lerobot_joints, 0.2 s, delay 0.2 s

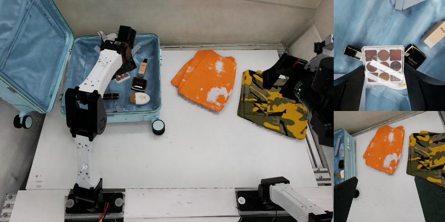R joints 7 54 86 -53 5 22, 255 -279 401, 94 3 -35, -9 -94 -32, 95. L joints -15 123 116 -56 -27 -40, 496 237 148, 50 34 -80, 53 -85 -2, 62. Camera -180 37 955, 51 1 -86, -1 -100 -1
{"right_j1.pos": 6.6, "right_j2.pos": 53.6, "right_j3.pos": 85.9, "right_j4.pos": -52.8, "right_j5.pos": 4.7, "right_j6.pos": 21.8, "right_grip.pos": 100, "left_j1.pos": -15.0, "left_j2.pos": 123.4, "left_j3.pos": 115.8, "left_j4.pos": -55.6, "left_j5.pos": -26.7, "left_j6.pos": -39.9, "left_grip.pos": 65}

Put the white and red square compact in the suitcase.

{"right_j1.pos": 6.6, "right_j2.pos": 53.6, "right_j3.pos": 85.9, "right_j4.pos": -52.8, "right_j5.pos": 4.7, "right_j6.pos": 21.8, "right_grip.pos": 100, "left_j1.pos": -10.3, "left_j2.pos": 130.7, "left_j3.pos": 118.9, "left_j4.pos": -53.2, "left_j5.pos": -30.8, "left_j6.pos": -46.5, "left_grip.pos": 23}
